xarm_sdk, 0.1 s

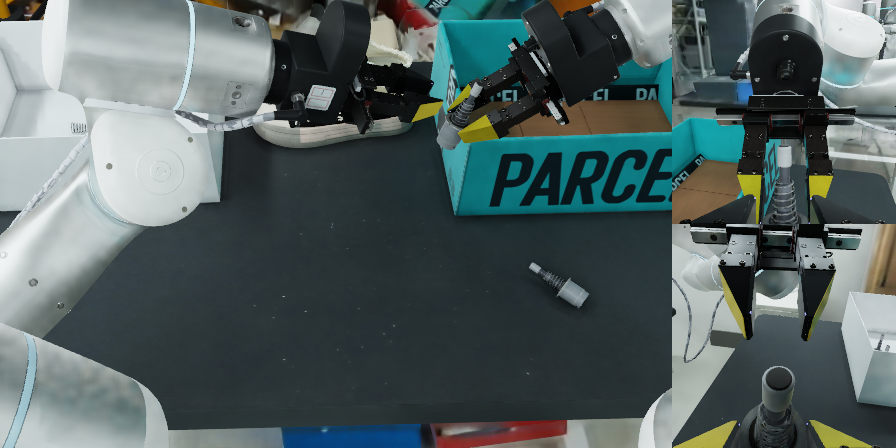R 681 -109 268, -19 84 -50, 98 22 0, 31. L 671 -62 313, 21 -91 -35, -97 -22 0, 27. Camera 57 43 813, 66 -1 -75, -1 -100 1
right.set_servo_cartesian([681.3, -109.1, 268.3, -179.8, -59.7, 102.4])
right.set_gripper_position(314)
left.set_servo_cartesian([671.3, -61.6, 313.0, -179.2, -69.7, -77.9])
left.set_gripper_position(277)

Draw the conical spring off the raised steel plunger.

right.set_servo_cartesian([681.8, -109.4, 268.7, -180.0, -59.7, 102.7])
right.set_gripper_position(0)
left.set_servo_cartesian([674.7, -82.1, 305.3, -179.4, -69.7, -77.8])
left.set_gripper_position(278)
